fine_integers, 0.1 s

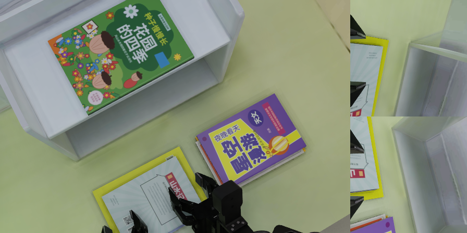R 265 3 67, 78 30 -55, 15 -94 -30, 63. L 237 156 66, 83 -3 -55, 16 -94 29, 63. Camera 207 45 1086, 20 -7 -98, -33 -94 0
26479,289,6670,-25010,-41,-12658,6257,23652,15627,6550,25815,4135,13773,6262

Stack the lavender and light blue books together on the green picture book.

26399,319,6515,-24989,-45,-12672,6242,23651,15636,6549,25817,4134,13771,6167
